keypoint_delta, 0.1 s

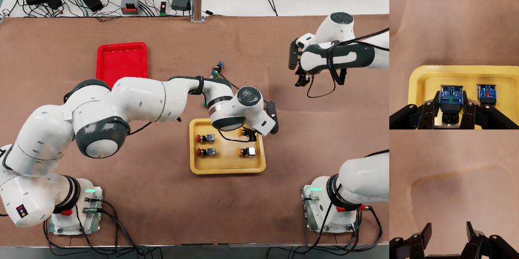R 471 919 593, 0 100 0, 18 0 98, 62. L 244 953 345, 25 97 1, 4 0 -100, 38. Camera 1032, -1 94 35, 100 1 0

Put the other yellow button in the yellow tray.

R500501501498500495500501504 L510528502499500537502499462
